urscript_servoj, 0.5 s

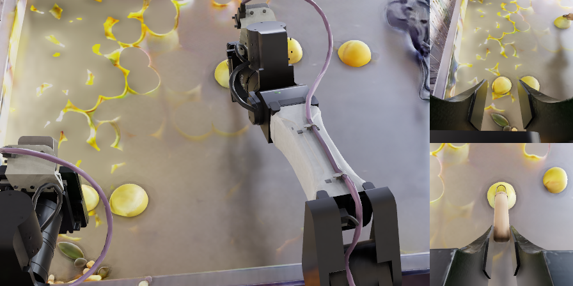R joints 11 148 130 -12 0 0, 675 -71 82, 84 17 -51, 20 -98 0, 23. L joints 0 82 34 35 0 0, 422 207 149, 98 -1 -22, -1 -100 0, 47. Camera -1 1 852, 57 -2 -82, -1 -100 2
servoj([0.1998, 2.5913, 2.2707, -0.2097, -0.0001, 0.0042]) # right
rq_move(187) # right
servoj([-0.0017, 1.4344, 0.5937, 0.6165, 0.0060, -0.0038]) # left
rq_move(117) # left

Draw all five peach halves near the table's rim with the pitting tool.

servoj([0.1942, 2.7418, 2.5394, -0.4213, 0.0034, 0.0048]) # right
rq_move(255) # right
rq_move(115) # left
